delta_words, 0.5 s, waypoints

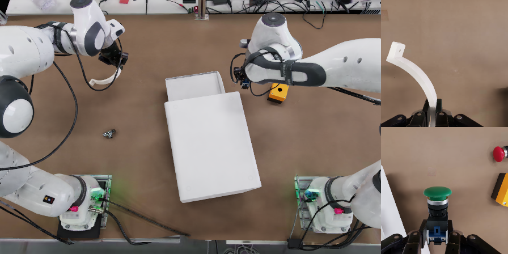R 226 891 502, -3 100 -6, 100 3 -9, 29. L -339 891 589, 3 100 -1, 100 -3 0, 8. Camera 1056, -2 95 32, 100 2 0

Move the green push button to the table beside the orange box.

R right 74 down 81 away 5 tipaway 2 cw 40 tipright 3 close 29 L right 144 up 20 near 55 tipaway 1 cw 22 tipleft 1 close 7
